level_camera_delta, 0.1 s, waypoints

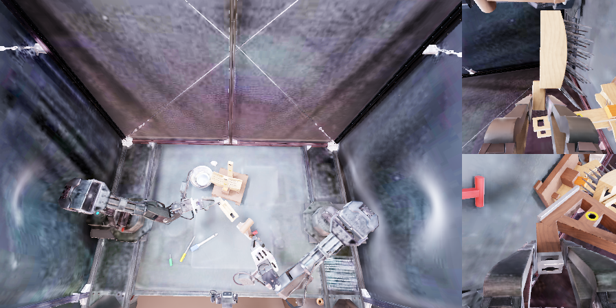R 115 948 64, -26 68 69, -51 -70 50, 22. L -40 926 220, 94 5 35, -9 99 11, 15. Camera 1142, 1 91 42, 100 -1 0

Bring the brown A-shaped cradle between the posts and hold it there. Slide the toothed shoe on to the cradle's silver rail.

R490493498505506505488 L500500500500500500485
